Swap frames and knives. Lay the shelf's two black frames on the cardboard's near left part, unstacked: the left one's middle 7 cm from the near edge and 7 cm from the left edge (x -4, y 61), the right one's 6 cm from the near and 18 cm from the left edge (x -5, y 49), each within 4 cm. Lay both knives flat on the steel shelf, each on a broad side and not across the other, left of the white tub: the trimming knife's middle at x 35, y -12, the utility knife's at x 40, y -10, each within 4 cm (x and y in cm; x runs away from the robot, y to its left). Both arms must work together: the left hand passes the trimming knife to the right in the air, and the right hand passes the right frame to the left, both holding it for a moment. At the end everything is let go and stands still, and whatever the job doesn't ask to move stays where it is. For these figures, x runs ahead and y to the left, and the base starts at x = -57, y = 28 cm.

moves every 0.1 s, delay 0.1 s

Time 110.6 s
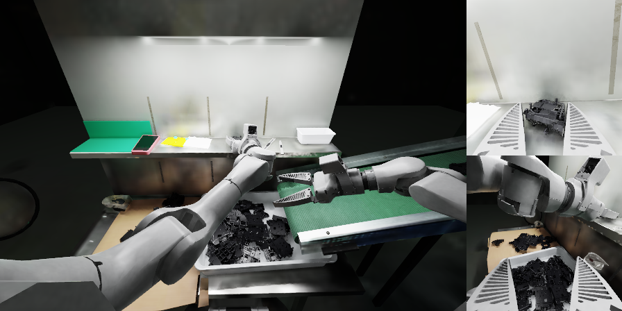C531 R537609376415542533532490594119e617574261 L505595452477520595597514520082e462573308 E500530

L500500500500500500494
L500500500500500500507
hold
hold
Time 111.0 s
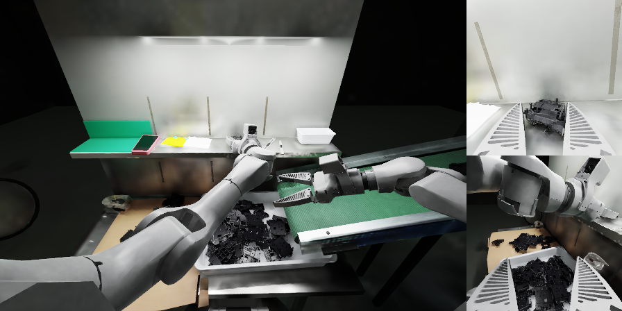C531 R537609376415542533532490594119e617574261 L505595452477520595597514521081e462573308 E500530

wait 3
L500499499
L500498499
L500497499
L500496499
L500497499
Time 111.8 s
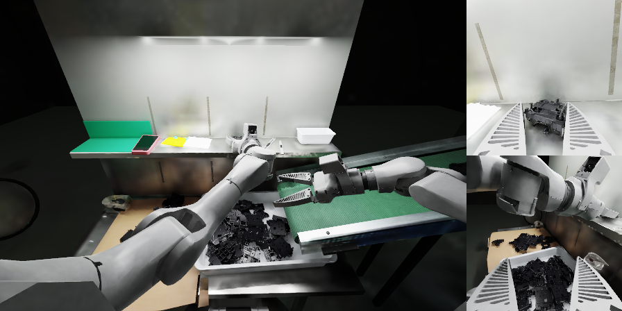C531 R537609376415542533532490594119e617574261 L505594451477520595597514520080e462573308 E500530

hold
L500500499500500500507
hold
hold
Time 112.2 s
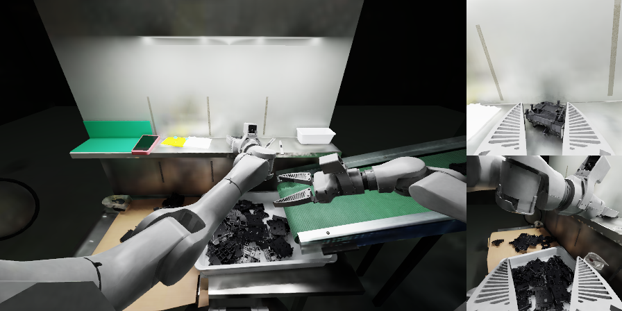C531 R537609376415542533532490594119e617574261 L505594451477520595597514520078e462574308 E500530

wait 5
L500500500500500500515
L500500500500500500515
L500500500500500500509
hold
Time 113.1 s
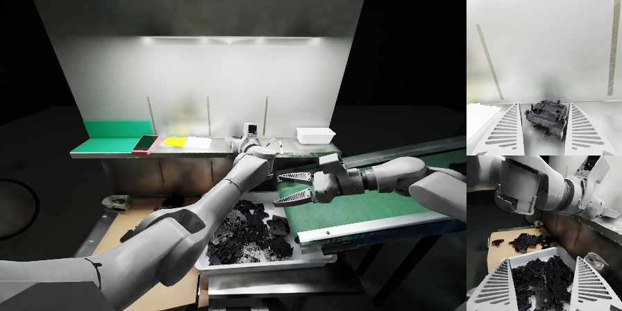C531 R537609376415542533532490594119e617574261 L505594451477520595597514520091e462574308 E500530

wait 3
L499500501
L499501502500499499500
L499502502501499498500
L500501503501499497500
L500502503501499497500
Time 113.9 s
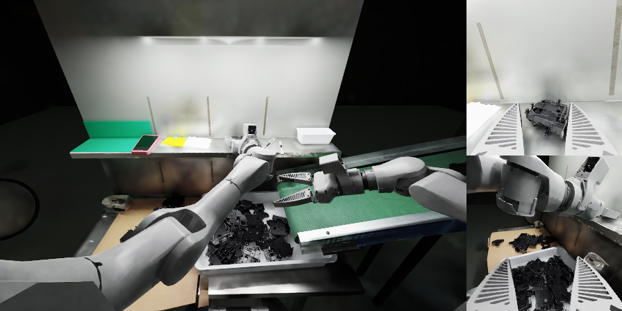C531 R537609376415542533532490594119e617574261 L505595451476520595597512522092e463573308 E500530

L500502503501499497500
L500502502501499497500
L500502502500499497500
L500501502
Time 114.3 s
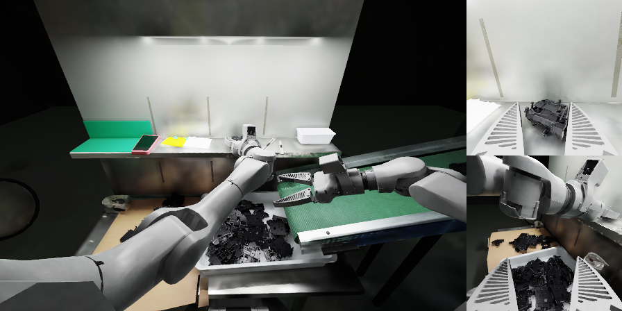C531 R537609376415542533532490594119e617574261 L505596452476520595597509523092e463573308 E500530

hold
L500501501500500499495
L500501500500500499495
L500500500500499500490
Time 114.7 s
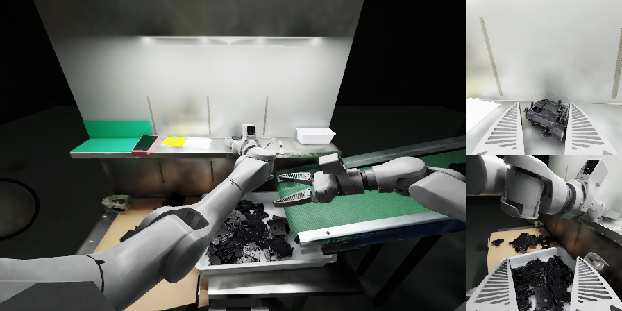C531 R537609376415542533532490594119e617574261 L505596452476520595597508523087e464572308 E500530

L500500500500500500490
L499500500500500500490
L499500500500500500490
L500501500500500500495
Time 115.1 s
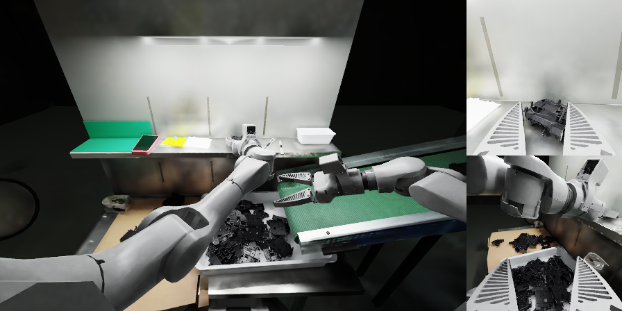C531 R537609376415542533532490594119e617574261 L505595452475520595597508523082e464572308 E500530

L500501500500500500495
L500500500500500500495
L500500500500500500505
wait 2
L500498500
L500497499
L500496499
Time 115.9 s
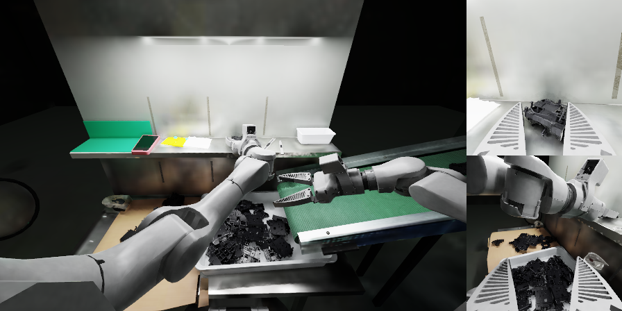C531 R537609376415542533532490594119e617574261 L505595452476520595597508523082e464572308 E500530

L499496499
L499498499
hold
hold
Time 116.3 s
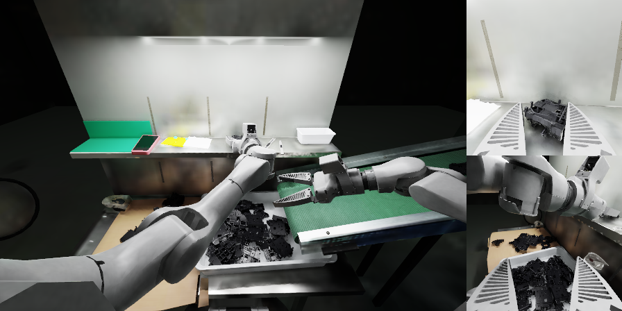C531 R537609376415542533532490594119e617574261 L505594452476520595597508523082e463573308 E500530

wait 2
L499495495
L498491490
L494484479
L490479470501500500500
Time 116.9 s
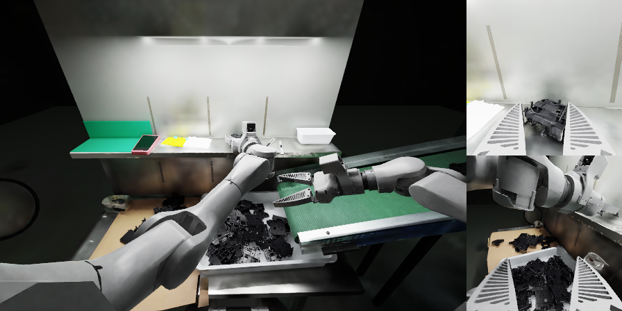C531 R537609376415542533532490594119e617574261 L503590448475520595597508524082e461577305 E500530

L482485470502499500500
L475492475502498500500
L472494477e492523473
L482496486e501516479
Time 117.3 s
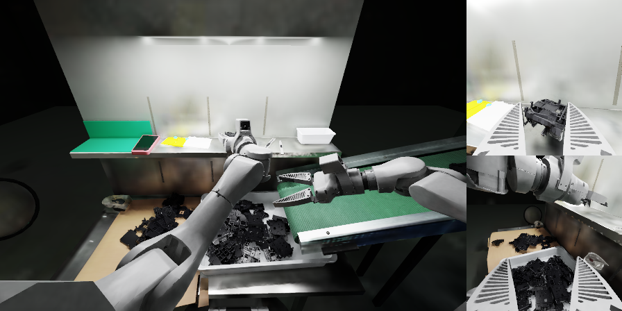C531 R537609376415542533532490594119e617574261 L493583438473517595596507526082e456585297 E500530

L485500484501499499500
L479495481502498499500
L471494479502498500500
L480497486
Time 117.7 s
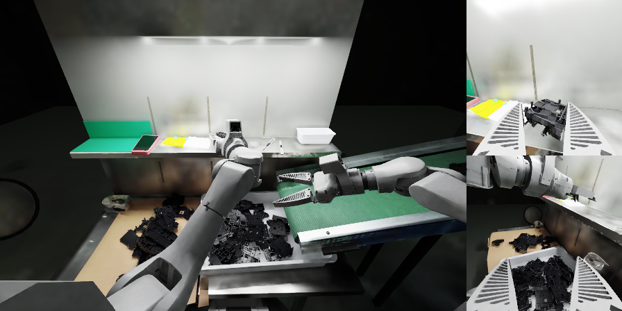C531 R537609376415542533532490594119e617574261 L486581431472515595596505528082e454591288 E500530

L479498486501498500500e500512479
L475495482502498500500e500513473
L475497477502499499500
L483498485
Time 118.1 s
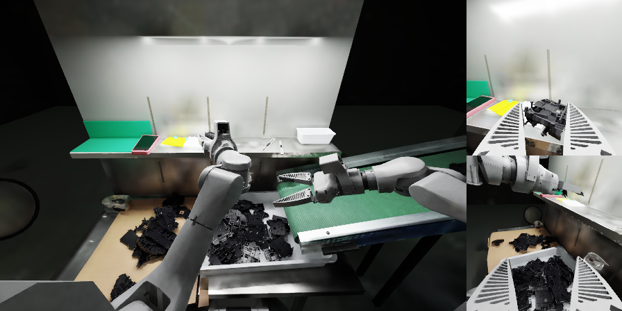C531 R537609376415542533532490594119e617574261 L476579424470513594595504530082e451596280 E500530

L480501485501499500500
L475502481501498500500e494510474
L471505478501498500500e493510469
L483506485
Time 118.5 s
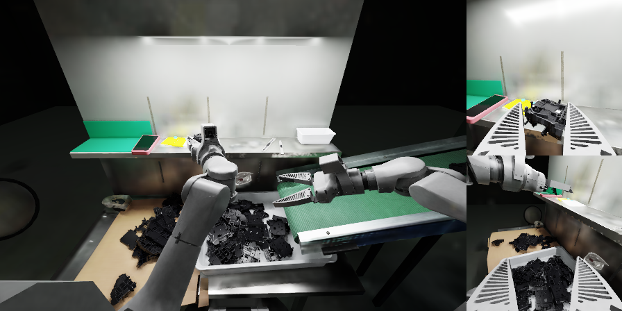C531 R537609376415542533532490594119e617574261 L466579417467511594595503532082e447599271 E500530

L482507485
L477508481501499500500
L473511478
L484508485
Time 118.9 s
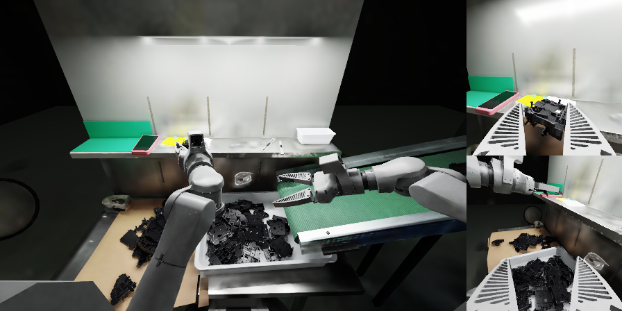C531 R537609376415542533532490594119e617574261 L457582410466511593594503534082e443602262 E500530

L484509485500499500500e496503477
L480512482e493503471
L475516479
L484511486
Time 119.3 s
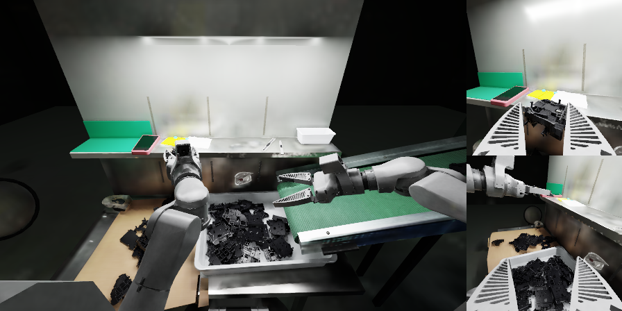C531 R537609376415542533532490594119e617574261 L448587403465511593594503535082e439603252 E500530

L486512486500499499500
L481515482
L477519479
L486513486
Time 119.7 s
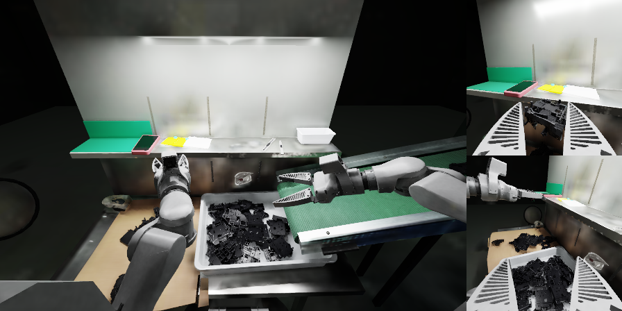C531 R537609376415542533532490594119e617574261 L440593397464511593593502536082e434602242 E500530

L487514486
L482516483499500500500
L478521480
L487514487
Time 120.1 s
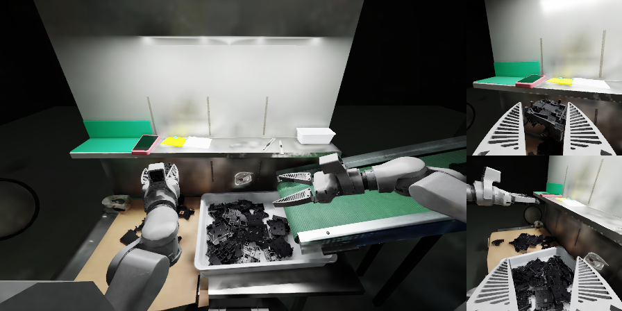C531 R537609376415542533532490594119e617574261 L432599391463512592593503536082e430600232 E500530

L488515487
L483520484499499499500
L479525480
L487517487
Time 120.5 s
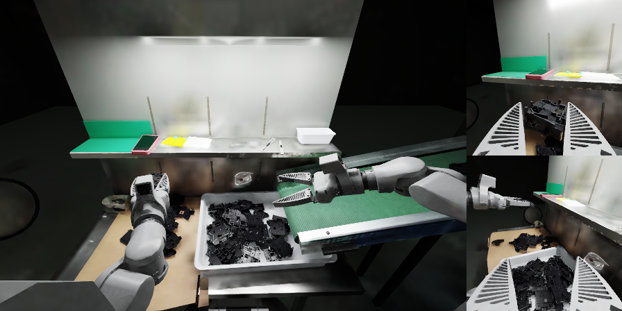C531 R537609376415542533532490594119e617574261 L425605385462513592593502538082e427597224 E500530

L488518487
L483521484499500500500
L480525481
L488517487
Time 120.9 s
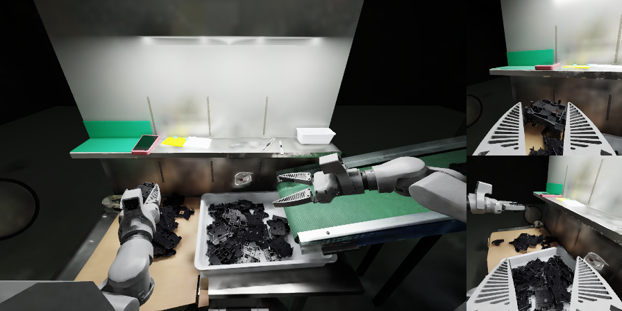C531 R537609376415542533532490594119e617574261 L418613379462514592593503538082e424594217 E500530

L488518487498500500500
L483522485
L480526482
L488518487
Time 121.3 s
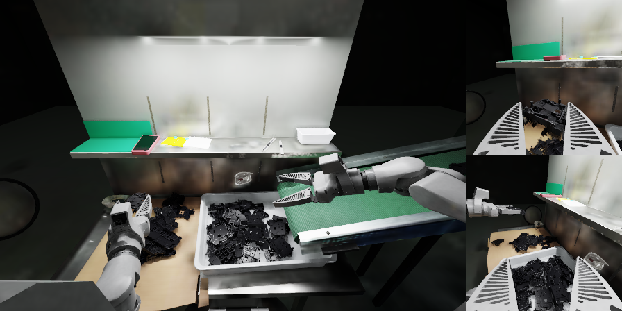C531 R537609376415542533532490594119e617574261 L411621373462515591592503538082e422591212 E500530

L488518487498500500500
L483521485
L480525482
L488518487
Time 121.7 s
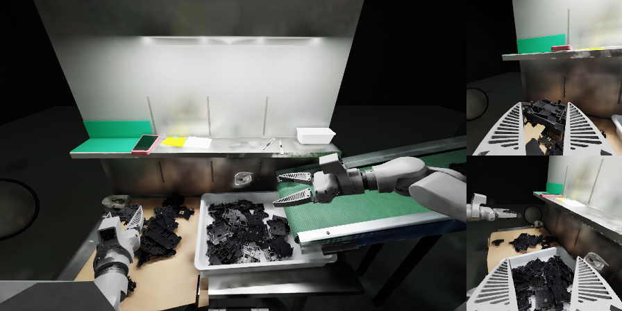C531 R537609376415542533532490594119e617574261 L405629367462516591592504538082e421588208 E500530

L488518487499500499500
L483521485498500499500
L480525482
L488517488e503498495
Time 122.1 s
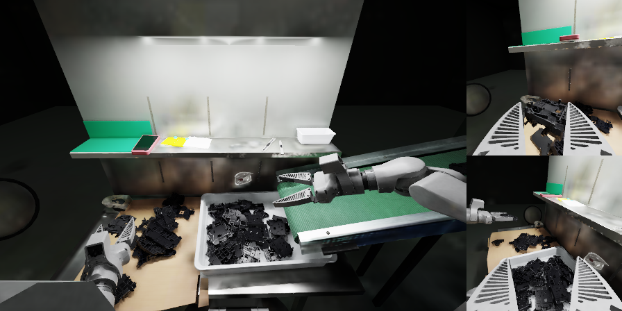C531 R537609376415542533532490594119e617574261 L398637361462518591592504538082e420586205 E500530

L487517487e503499496
L483521484499499500500
L480526481
L488517488
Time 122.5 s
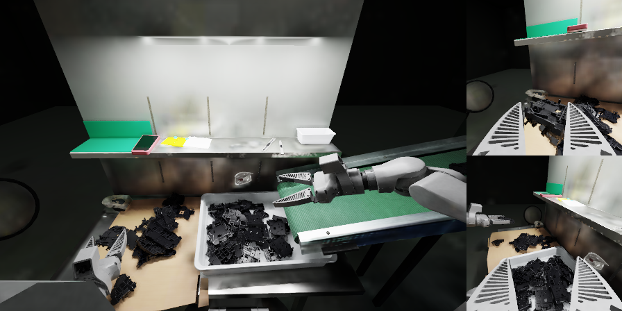C531 R537609376415542533532490594119e617574261 L392645356461519590592505539082e420585204 E500530

L487517488499500500500
L483521485
L479524482498500500500
L487515489
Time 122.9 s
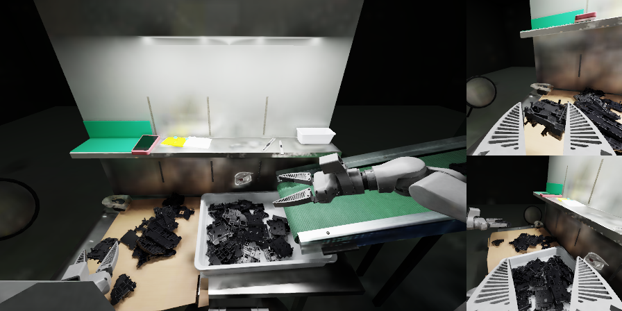C531 R537609376415542533532490594119e617574261 L385653349461521590592505539082e419585204 E500530

L487515489
L483520485500500499500
L479523483499499500500
L487514490
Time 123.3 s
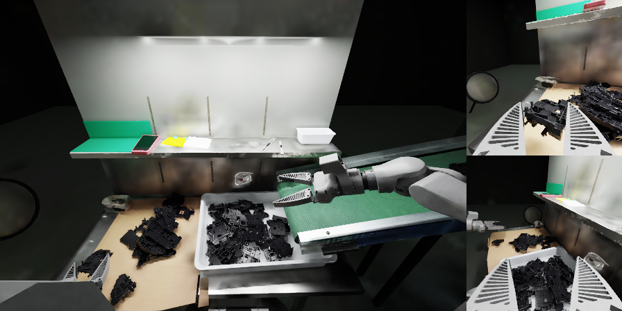C531 R537609376415542533532490594119e617574261 L379661343461523589592505539082e418585205 E500530

L487515490
L482519487499500500500
L479523484
L487514490
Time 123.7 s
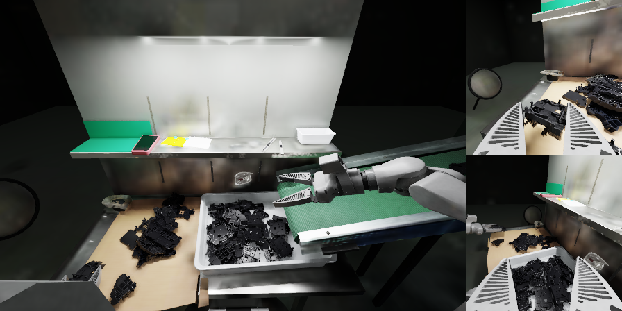C531 R537609376415542533532490594119e617574261 L372669338461525589592506539082e417586208 E500530

L489515493
L489518493
L489518494500500500500
L492512497
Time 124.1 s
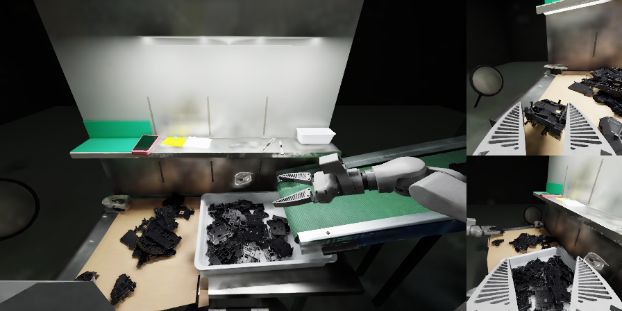C531 R537609376415542533532490594119e617574261 L368677334461525588592506539082e416589213 E500530

L496510500
L499510501
L500508502
L501507502
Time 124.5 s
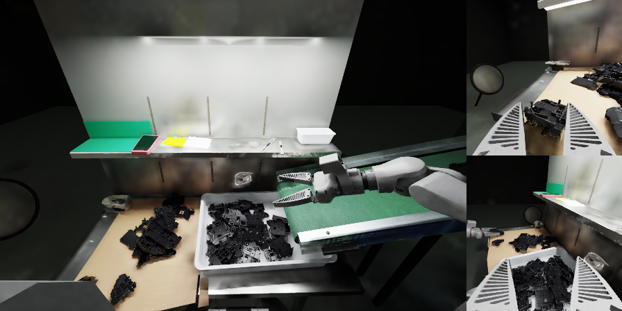C531 R537609376415542533532490594119e617574261 L366681333461525588592507539082e416591219 E500530

L501506502
L502505502
L502505502
L502506502
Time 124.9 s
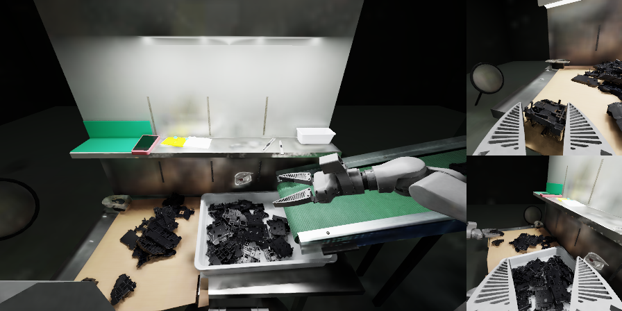C531 R537609376415542533532490594119e617574261 L366684333460525588592507539082e417593222 E500530

L502505502
L502501502e503502501
L502499502e503500497
L503500502
